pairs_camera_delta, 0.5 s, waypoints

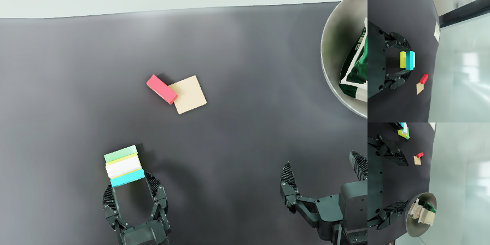R 234 59 1012, -13 -68 72, 98 -18 1, 105. L -108 122 1149, -29 -77 57, 95 -32 5, 66. Camera 1215, 0 -18 -98

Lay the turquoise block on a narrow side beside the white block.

L: position x=-2 y=+3 z=+17 rotation rx=-0.3 ry=-0.3 rz=-0.3 grip=-10
